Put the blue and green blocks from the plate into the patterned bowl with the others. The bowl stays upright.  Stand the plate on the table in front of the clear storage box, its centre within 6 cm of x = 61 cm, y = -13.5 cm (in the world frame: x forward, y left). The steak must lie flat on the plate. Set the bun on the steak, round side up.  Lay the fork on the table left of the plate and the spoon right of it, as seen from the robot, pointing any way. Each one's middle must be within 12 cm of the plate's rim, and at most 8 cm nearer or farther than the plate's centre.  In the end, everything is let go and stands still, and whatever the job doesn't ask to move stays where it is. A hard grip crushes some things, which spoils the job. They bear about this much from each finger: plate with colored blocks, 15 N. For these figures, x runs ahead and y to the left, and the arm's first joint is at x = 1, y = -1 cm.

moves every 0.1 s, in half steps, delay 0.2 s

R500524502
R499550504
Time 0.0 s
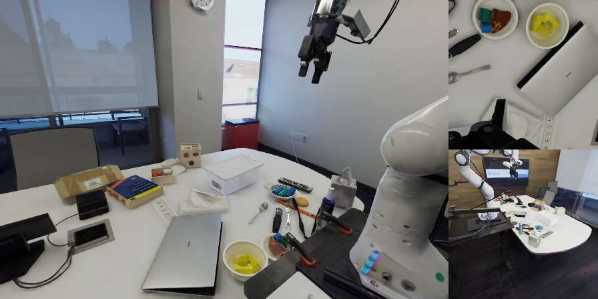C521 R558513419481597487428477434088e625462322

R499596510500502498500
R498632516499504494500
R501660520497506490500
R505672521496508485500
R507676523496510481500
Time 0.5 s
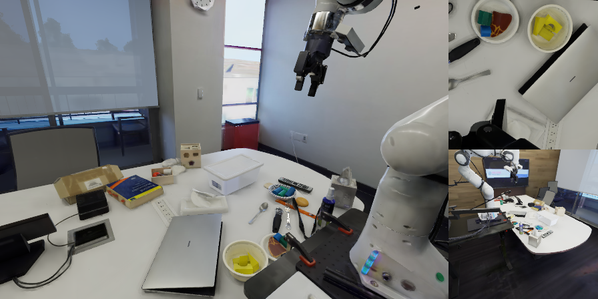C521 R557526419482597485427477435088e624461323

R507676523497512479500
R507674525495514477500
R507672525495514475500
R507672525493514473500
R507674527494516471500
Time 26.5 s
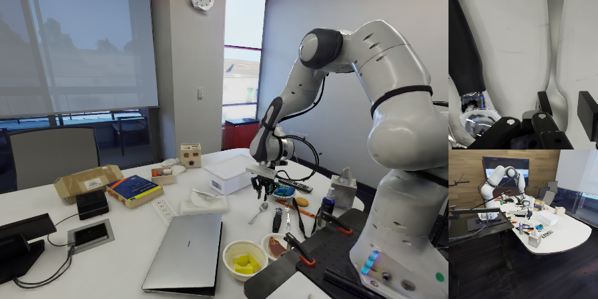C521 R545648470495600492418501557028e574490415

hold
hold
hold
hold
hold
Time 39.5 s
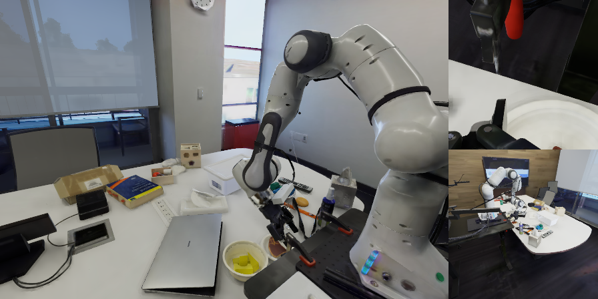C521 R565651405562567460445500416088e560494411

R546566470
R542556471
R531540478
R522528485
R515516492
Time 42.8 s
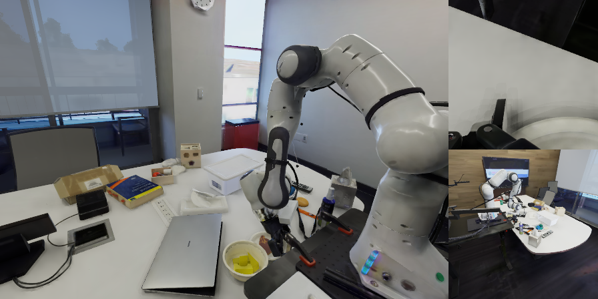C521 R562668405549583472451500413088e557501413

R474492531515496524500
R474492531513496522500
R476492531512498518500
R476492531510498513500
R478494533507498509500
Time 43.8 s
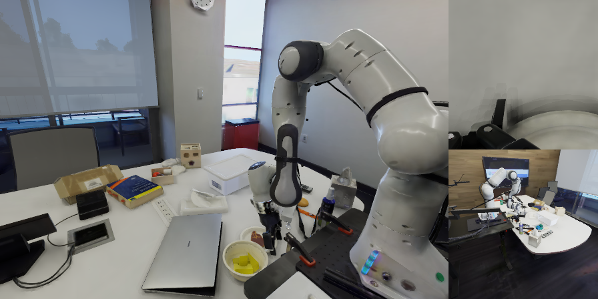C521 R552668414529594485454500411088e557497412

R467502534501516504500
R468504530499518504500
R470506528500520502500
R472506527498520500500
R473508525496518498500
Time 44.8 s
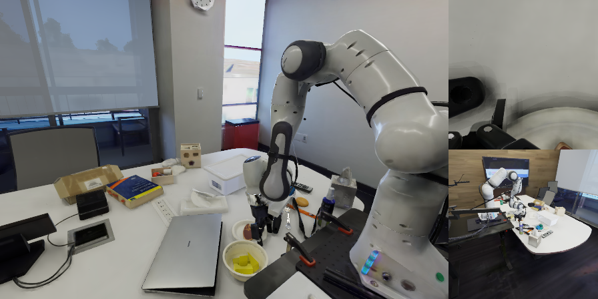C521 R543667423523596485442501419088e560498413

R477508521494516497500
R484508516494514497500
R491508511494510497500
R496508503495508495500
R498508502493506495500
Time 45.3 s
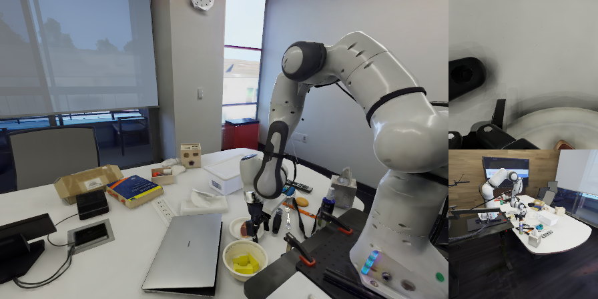C521 R539667427521596484436501423088e561498414

R498508500493506495500
R498508502495506495500
R498508504494504497500
R500508502
R500504502
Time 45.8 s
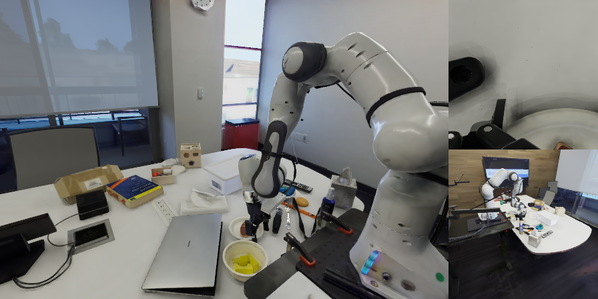C521 R539668427523596482434502425088e561499415

hold
hold
hold
hold
hold
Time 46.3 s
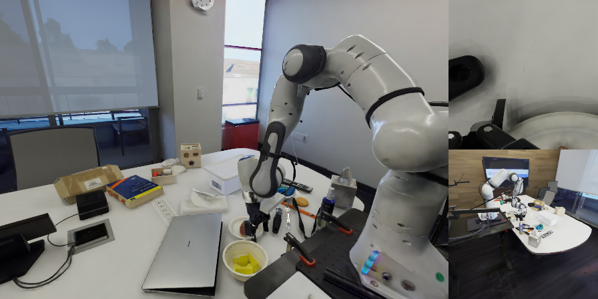C521 R539669427523595480433501425088e562501416

R504496488500508500500
R507494479500516500500
R498494469502532500500
R487494464502546500500
R474494464504554501500
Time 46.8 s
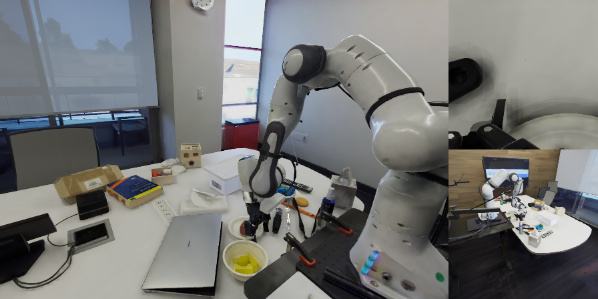C521 R539669426522595479431500427088e562501416

R466494469504558502500
R463494473504560502500
R463496477504562502500
R464498481506562503500
R464500483506562503500
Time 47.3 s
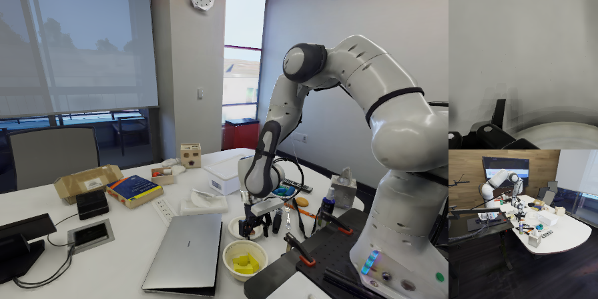C521 R534668421516595472412501452088e562501416

R461500487506562503500
R461502489504562501500
R467504504504554501500
R473506519504546501500
R487508537506532501500
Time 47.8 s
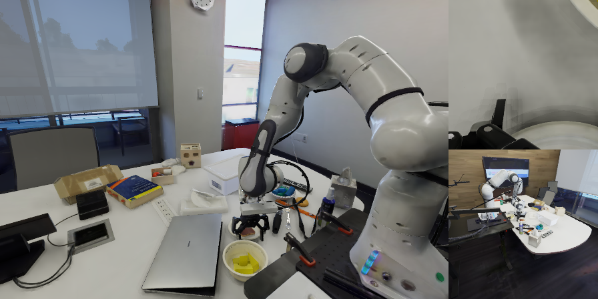C521 R526668419505595469401501486088e563501417

R498510548508520501500
R505512555508514501500
R509512558508510501500
R512512560508508501500
R514512562508506499500
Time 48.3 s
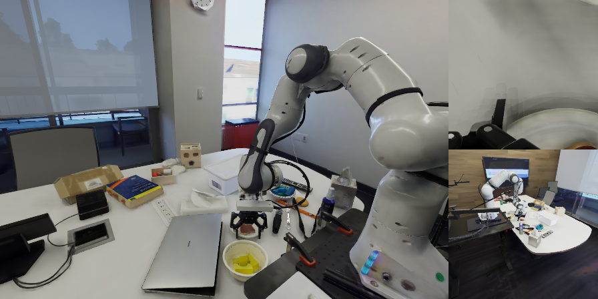C521 R524668424501595470400501500088e565502418

R516510561506502499500
R516510561506500499500
R517510559
R519510557504500497500
R519510555504500497500e499512504
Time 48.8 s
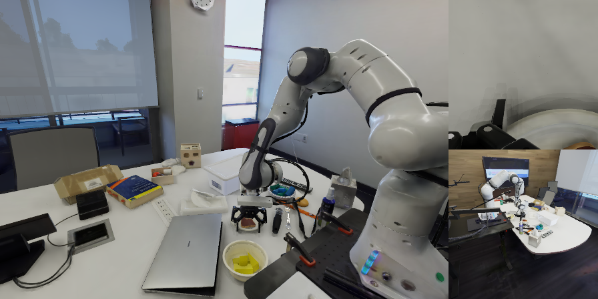C521 R525668435498596473400499504088e567503420

R517510553504500497500
R516508550504500497500
R514508550
R514508548504500497500
R514510548
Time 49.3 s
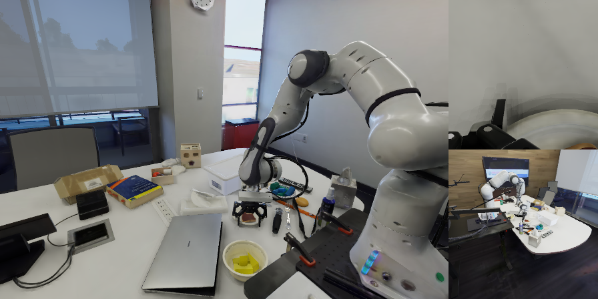C521 R527668443499597475400500504088e568504421

R514510546504500499500
R514510544
R514510544
R515510542
R515508542
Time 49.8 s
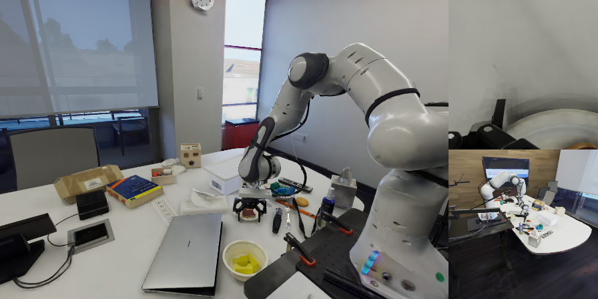C521 R528668452498597477400499504088e569506422

R513508540
R511510538
R511510538
R511510536
R511510536
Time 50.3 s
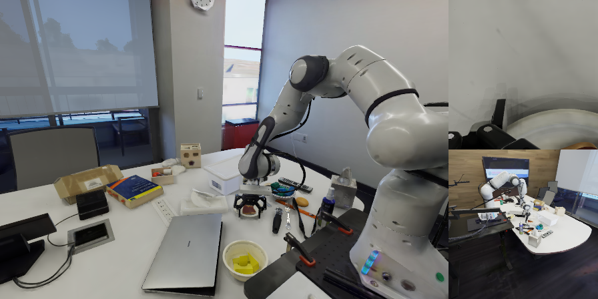C521 R529668458498597477400499504088e571508423

R511508536
R511504536
R511504528
R510506517
R509508509
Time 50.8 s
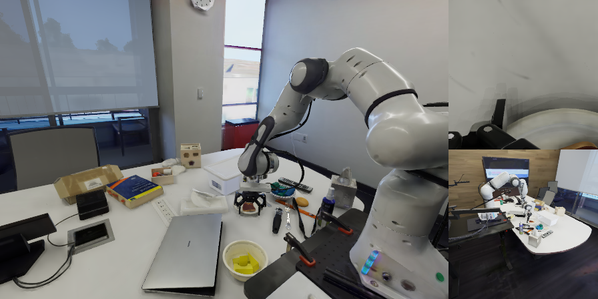C521 R530668464498597477400499504088e572509424

R509508505
R509508505
R509508505
R507506505
R505504505
R504502502
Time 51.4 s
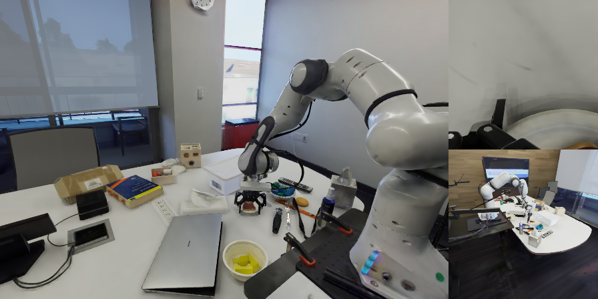C521 R530668465498597477400499505088e572510424

hold
hold
hold
hold
hold
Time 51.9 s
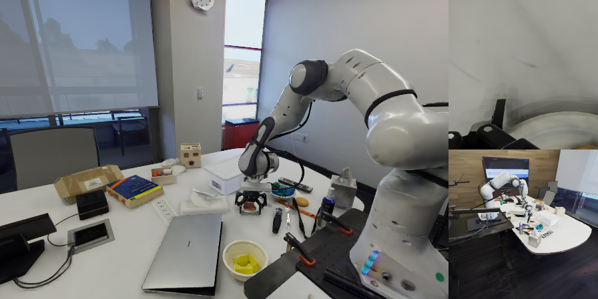C521 R531669465499597477400500505088e572511424

hold
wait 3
R501476494
R502454488
R524416483504504499460
R547382478508508497460
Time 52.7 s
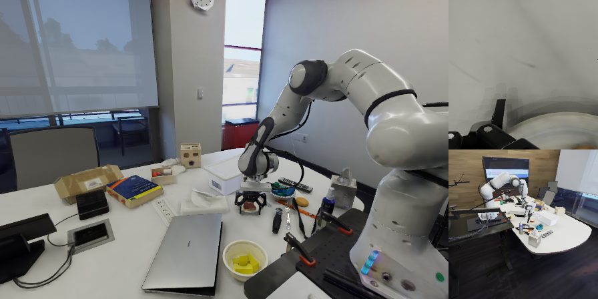C521 R531669465499597477400500504088e571511424

R594382478514514498460
R631392483518518498460
R661424485524522499462
R673450484526524499471
R668468483524520499481
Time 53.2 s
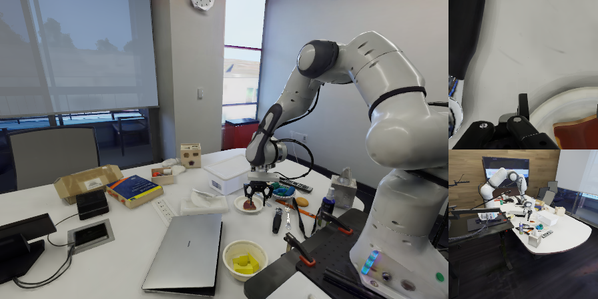C521 R542654467501599484400502509052e576496419

R655474484524518501490
R619476485518512502500
R588478487514506502500
R548478488510502503500
R517480490508498503500
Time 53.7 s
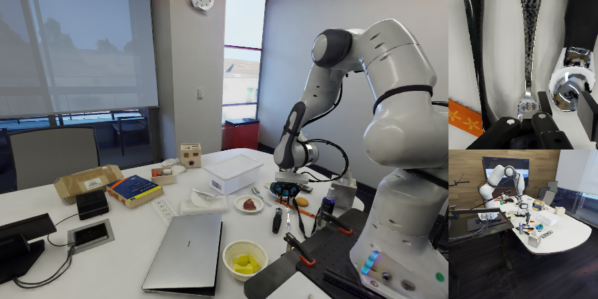C521 R571651468502600495402503522028e585488417

R499482490505498505500
R495482489505496505500
R495484489505498505500
R495484489505498505500
R497486490503498504500
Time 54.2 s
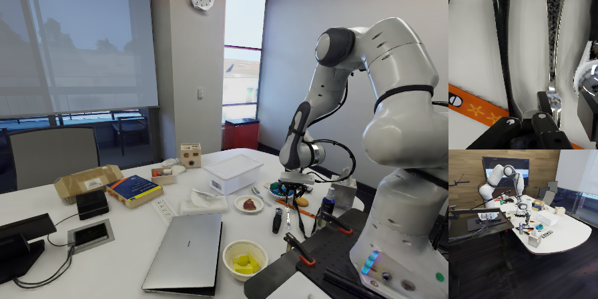C521 R577650468502600498403503523028e587487417

R499488492
R500492498
R502498500
hold
R500504502
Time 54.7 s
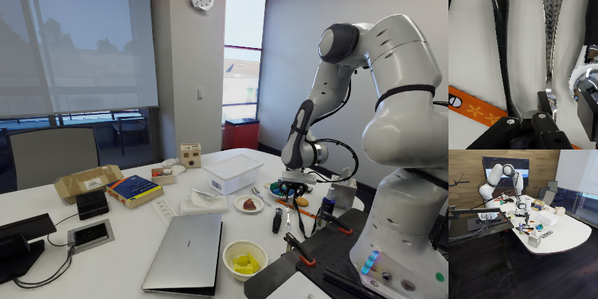C521 R577648466500600499403501522028e589485415

R498504502
R498504502
R500504502
R500504502
R500504502
R500504502
R500504502
R500504502
R500504502
R500504502
R500504502
R499504504
R499502504
R499502504
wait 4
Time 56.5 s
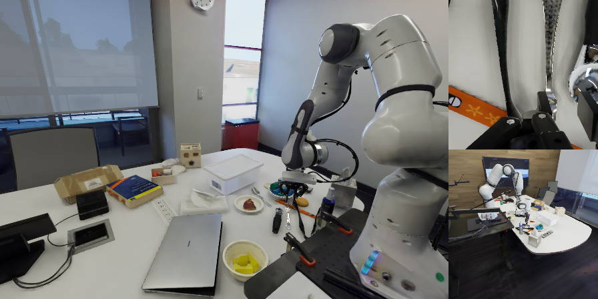C521 R577648466500600499403500522028e589485416

hold
R499522480500500498493
R495544461500498498493
R493570457500498498495
R495584459
R497578473
R501566490
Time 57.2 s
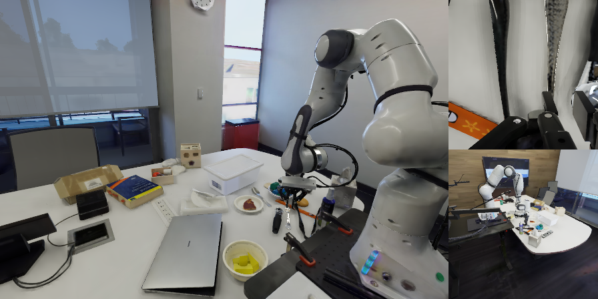C521 R576653463501600499402501521021e587488417

R502546502
R501532508
R501518508
R499508508
R499502506
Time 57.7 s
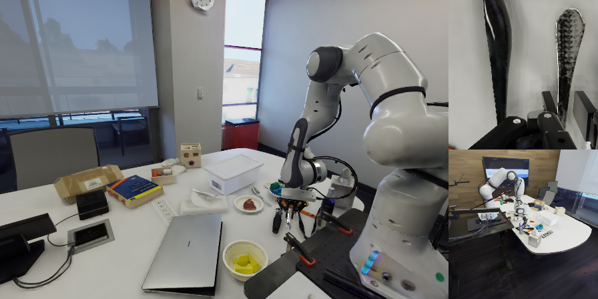C521 R576665459501600498402501520021e585498423

R499500504
hold
hold
R500500500502504500479
R500500500502502500479
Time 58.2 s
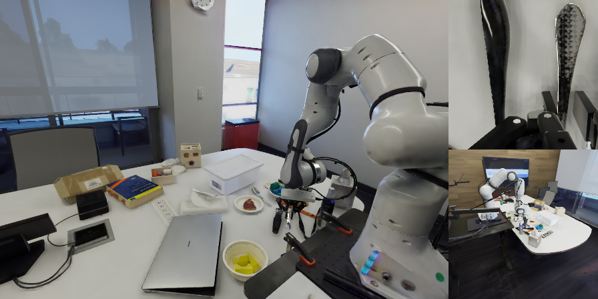C521 R576666460501600499402501520021e584499423

R500500498502502500482
R500500498500500500490
R501500496500500500490
R501500496500500500490
hold
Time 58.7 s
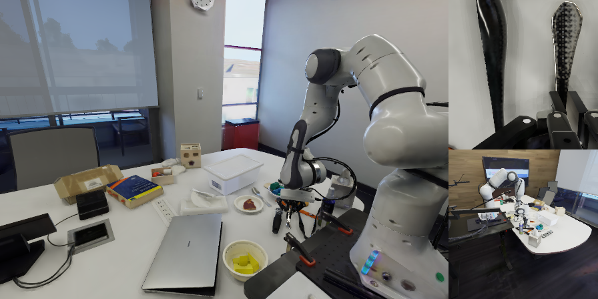C521 R576666460501600500402501522010e584499423

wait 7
R500472498
R500444498
R472408494498490500490
R444378493498480500490
R409390484498456500490
R386414477496434499490
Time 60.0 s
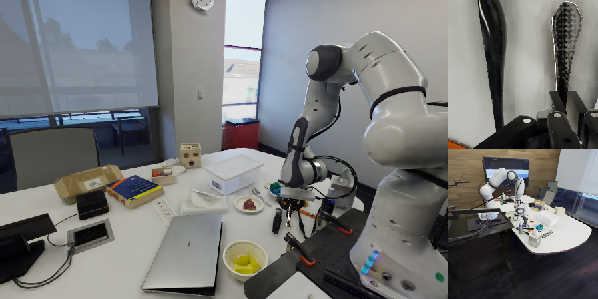C521 R575662460501600501402500520010e583496421

R385446473496420498490
R392470476496412498490
R406480482497410496490
R410484492497408496490
R411486503499408496490
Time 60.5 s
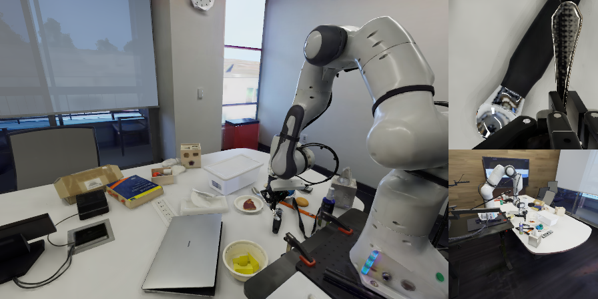C521 R553651456499600501402499478010e577487414

R408490508499408496490
R404502508501408496490
R398516509501408496490
R402538509501414496490
R406558512501422496490
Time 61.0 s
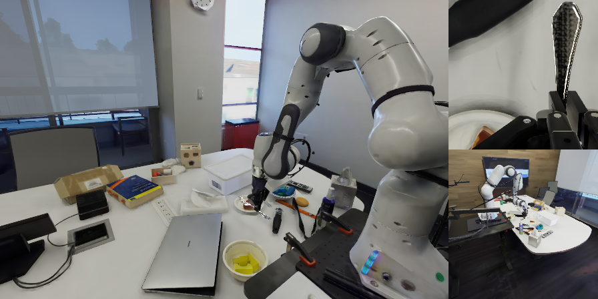C521 R535650451499600501430500429010e572488413

R427564517500442498490
R445564521500460498490
R464552526500476498490
R474540527500484498490
R480524528500490498490
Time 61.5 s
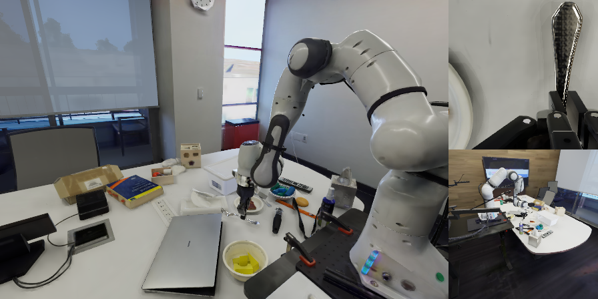C521 R521660448499600500461500408010e565497416

R482516528502492498490e486520502
R486506526502494496490e488512498
R489500525502494496490
R491496525
R493494525
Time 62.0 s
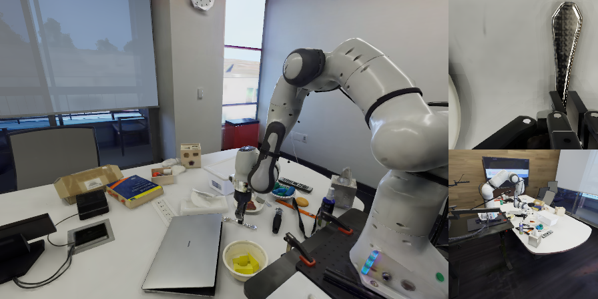C521 R518665449500600500465500406010e563503418

R495494524500498498514
R497496524500498498512
R497496520500498498512
R496498512
hold
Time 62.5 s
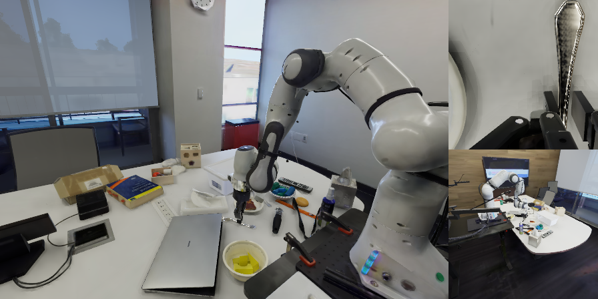C521 R518665451500600501466501406020e563503418

hold
R499502494
R499500496
R499500496
hold
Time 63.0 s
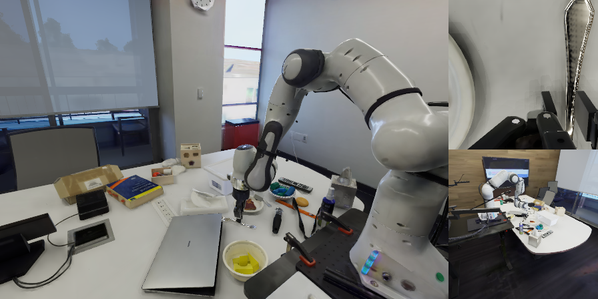C521 R517665452501600501467501406022e563503418

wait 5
R515476508
R530452516
R568420535500500500540
R602392550500498500540
R639394562500496500540
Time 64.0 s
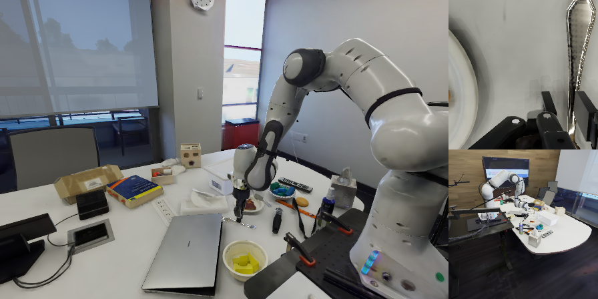C521 R518663454500600500466501406023e565502418

R661406565500494500540
R671430565498494500540
R669448562498492500537
R661458563498490500528
R655464564498490500519
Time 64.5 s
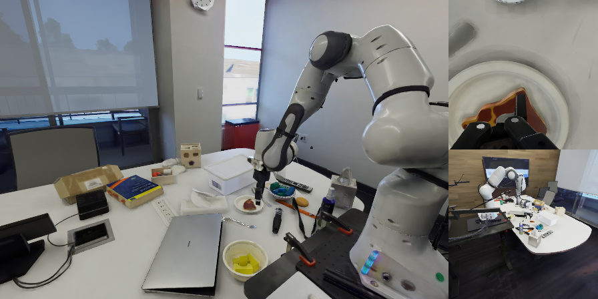C521 R544649469500600501468501405064e585492419

R652464570500490500511
R651464578500492500500
R648466584500492500500
R646468585500492500500
R618476572502494500500e553508495
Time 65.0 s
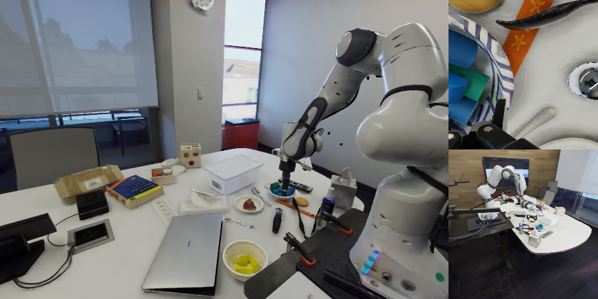C521 R576644483501600500473500404088e605490419

R587484560e538512499
R544496536
R514502520
R496506512
R493504507
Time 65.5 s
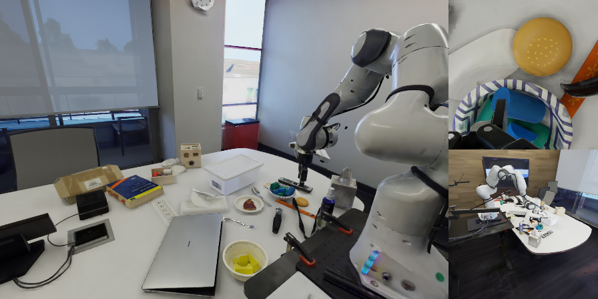C521 R597640494501600501475501403088e616490417

R497502508
R501502506
R501500504
hold
hold
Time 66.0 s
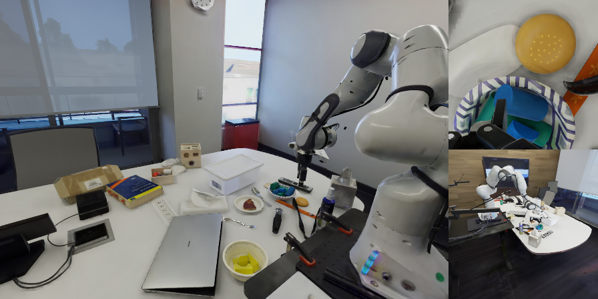C521 R597640495500600501476501403088e616491417

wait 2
R513526496
R525552493502500498500
R535590492506498499500
R539618497512498498500
R528620504512498498500
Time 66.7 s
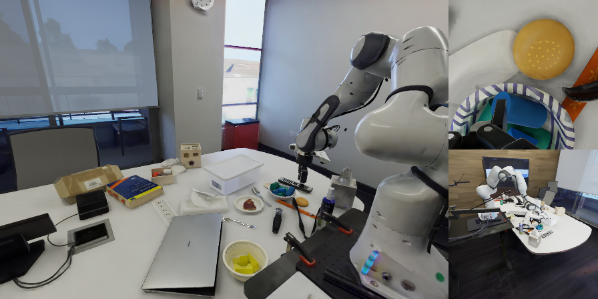C521 R598643494500600500475500403088e616493419

R515610508510498497500
R504584517510498499500
R499560522510498499500
R499540522510500497500
R501528520508500497500
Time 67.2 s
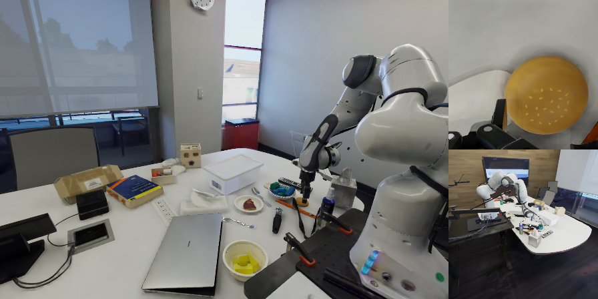C521 R603663491500600501476501403088e617506424

R500516516508500497500
R500508514508500499500
R501504510508500499500
R501502508508500499500
R501502508506500499500
